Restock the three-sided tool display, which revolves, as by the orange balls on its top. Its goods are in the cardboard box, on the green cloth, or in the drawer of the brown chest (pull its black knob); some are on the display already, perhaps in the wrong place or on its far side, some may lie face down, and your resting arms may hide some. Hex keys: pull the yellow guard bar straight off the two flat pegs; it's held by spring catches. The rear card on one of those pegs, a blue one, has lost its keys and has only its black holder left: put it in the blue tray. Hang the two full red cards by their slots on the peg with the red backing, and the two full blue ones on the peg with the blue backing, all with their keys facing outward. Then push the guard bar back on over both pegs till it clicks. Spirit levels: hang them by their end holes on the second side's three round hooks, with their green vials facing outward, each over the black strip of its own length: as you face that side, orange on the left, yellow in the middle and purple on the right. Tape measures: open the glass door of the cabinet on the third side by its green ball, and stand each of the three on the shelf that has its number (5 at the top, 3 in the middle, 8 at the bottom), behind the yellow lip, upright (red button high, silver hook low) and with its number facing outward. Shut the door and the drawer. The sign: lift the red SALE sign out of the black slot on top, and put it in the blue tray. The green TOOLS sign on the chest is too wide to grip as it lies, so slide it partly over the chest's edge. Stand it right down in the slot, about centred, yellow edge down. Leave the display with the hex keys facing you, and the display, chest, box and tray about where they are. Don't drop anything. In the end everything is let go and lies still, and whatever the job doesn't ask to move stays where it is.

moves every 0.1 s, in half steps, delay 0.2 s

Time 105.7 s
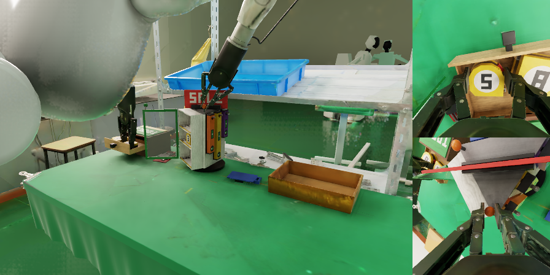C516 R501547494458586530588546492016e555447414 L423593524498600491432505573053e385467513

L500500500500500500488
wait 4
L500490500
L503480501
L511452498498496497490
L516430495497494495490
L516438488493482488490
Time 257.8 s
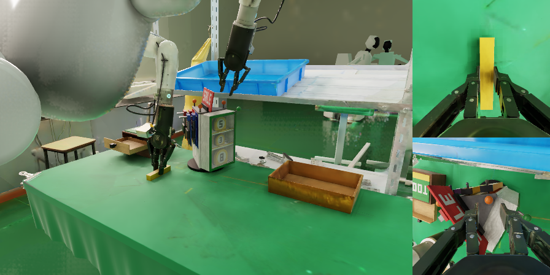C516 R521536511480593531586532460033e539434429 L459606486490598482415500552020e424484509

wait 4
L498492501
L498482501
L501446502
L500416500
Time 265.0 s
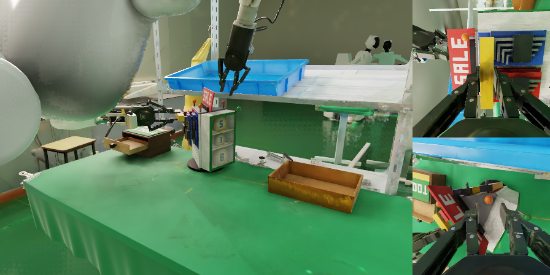C516 R521536511480593531586532460033e539434429 L480555503600500501500600501020e354518477

L500500500500500500510
hold
hold
hold
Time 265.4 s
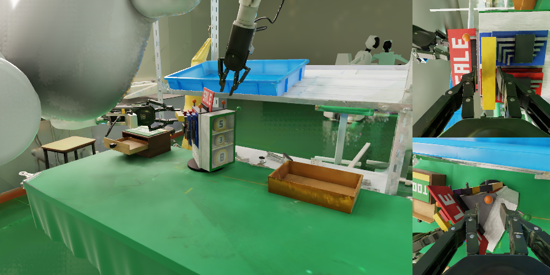C516 R521536511480593531586532460033e539434429 L480555503600499501501600501032e354518478

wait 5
R496516505
R494530510
R496526505
R496522505
R495522507
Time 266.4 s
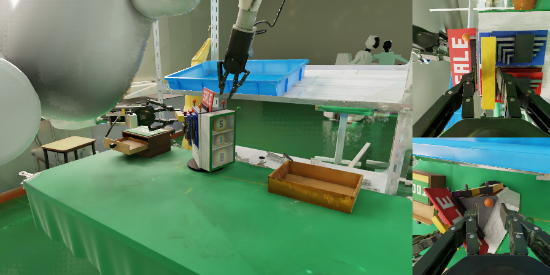C516 R521540512480593532586532460033e539436430 L480555503600499501501600501032e354518477

R494522506
R494518506
R496516505e506518506
R495516503e506518506
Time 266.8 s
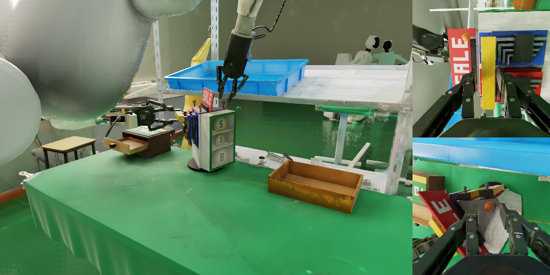C516 R520544514480593532586532460033e540438431 L480555503600499501501600501032e354518477

R495516503
R498514504
R498506504500502500482
R498502501500500500482
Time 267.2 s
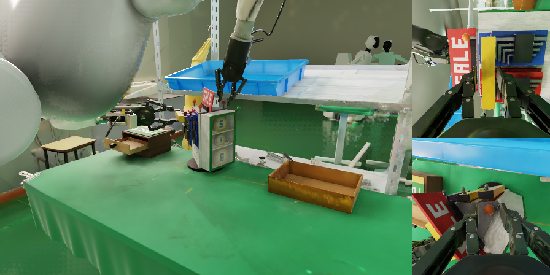C516 R520547514480593531586532460033e540440432 L480555503600499501501600501032e354518477

R500502500500498500489
hold
hold
hold
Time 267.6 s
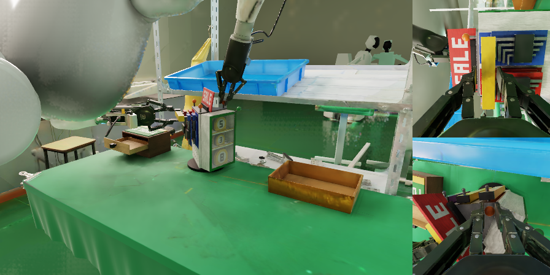C516 R519547514480593532586532460016e540440432 L480555503600499501501600501032e353518477

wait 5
L487500498
L474500495
L460498491
L453496491
L440498493
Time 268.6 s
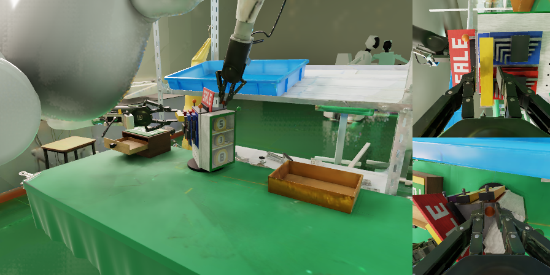C516 R519547515480593532586532460016e540441432 L475555502600500501500600501032e352517476

L434498494
L461498497
R494500513502502499500 L490496499
R490500527504502500500 L501494502
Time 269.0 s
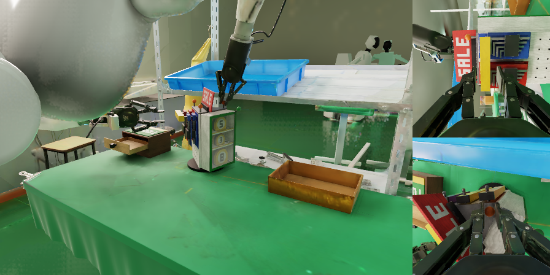C516 R519547515480593532586532460016e540441432 L465556501600500501500600500032e349515475

R482498536507500500500e499516510 L501494502
R477496539508502502500e501516509
R472494535506500503500
R476492523505500504500
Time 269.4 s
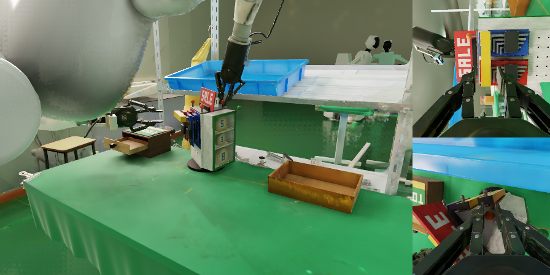C516 R518548519482592534585532458016e540442434 L464555501600500501500600500032e349515475

R473492518505500504500
R472492516
R471492514
R471492514503498505500
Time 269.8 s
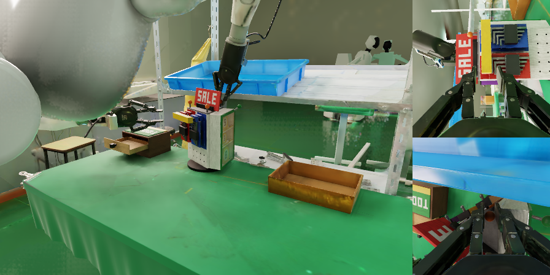C516 R517548523482591536585534459016e539444435 L464555501600500501500600500032e349515475

R470492515503498505500e502510503
R470494515503500505500
R472494512
R479494508
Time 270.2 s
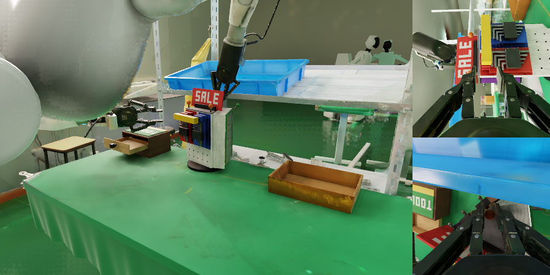C516 R514548525481591537584535459016e538444436 L464555501600499501501600500032e349515475

R482494506
R484494505
R484494505
R486494504
